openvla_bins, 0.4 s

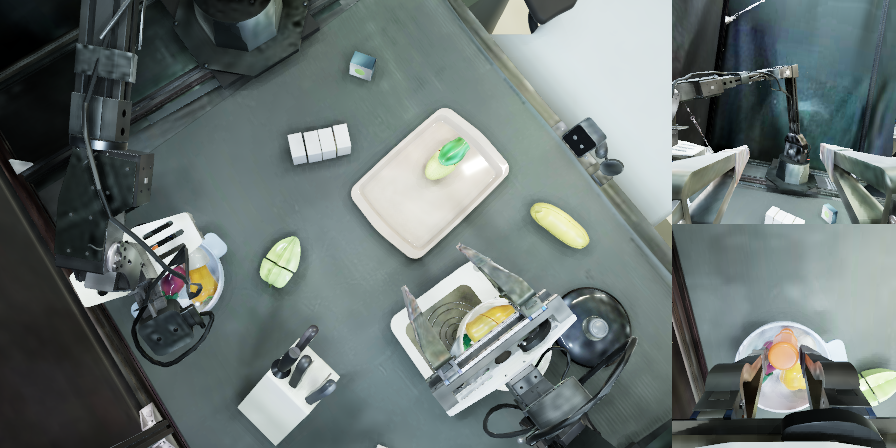R -233 44 681, -2 11 99, 88 -48 7, 29. L 98 49 488, -61 -79 -9, 79 -61 -2, 60. Camera 758, 0 -21 -98

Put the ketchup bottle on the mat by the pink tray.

128 128 127 128 128 128 56 128 128 128 128 128 128 255
